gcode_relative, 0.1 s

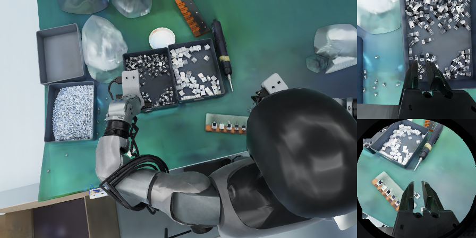R 244 -124 98, 63 32 -71, 46 -89 1, 15. L 338 244 30, 50 -6 -86, -11 -99 1, 15. Camera 38 160 756, 26 -5 -96, -19 -98 0

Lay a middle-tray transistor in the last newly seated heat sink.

T1 G91 G1 X0.0 Y0.0 Z0.0 A0.0 B0.0 C0.0 S13.9
T2 G91 G1 X3.7 Y-1.3 Z-1.9 A0.1 B0.1 C0.6 S14.0
